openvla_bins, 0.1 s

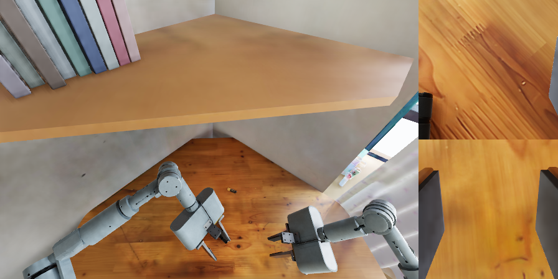R 215 355 598, -50 57 65, 9 -71 69, 41. L 30 337 574, 45 83 33, -65 56 -52, 62. Base. Head 0 46. Camera 776, 0 -69 -72

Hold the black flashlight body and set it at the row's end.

128 128 128 128 128 128 117 128 128 128 128 128 128 175 132 129 128 128 128
